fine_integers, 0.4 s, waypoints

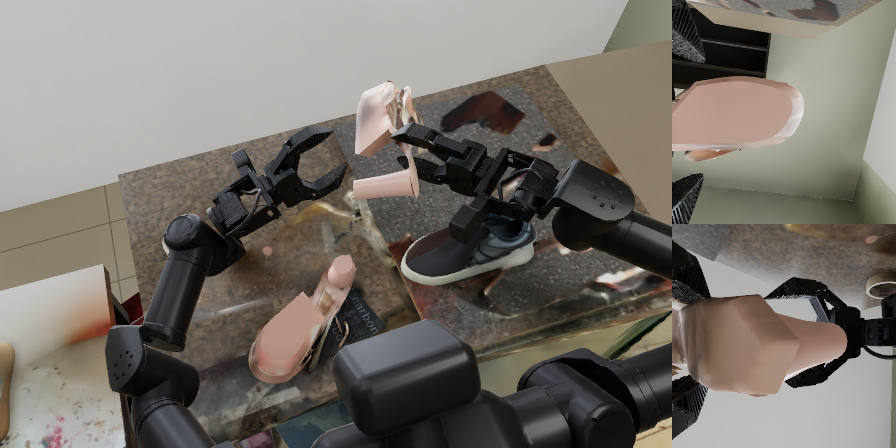R 513 -173 270, 78 58 -24, 11 25 96, 59. L 573 -104 237, 22 -95 22, 11 25 96, 95. Camera -81 129 1017, 52 -16 -84, -30 -95 0
51286,-17276,26990,8068,19163,14029,5889,57263,-10353,23684,13252,2588,496,9460

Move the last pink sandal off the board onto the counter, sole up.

51298,-17310,27016,8087,19161,14023,1872,58473,-15568,24238,12626,3798,920,9460
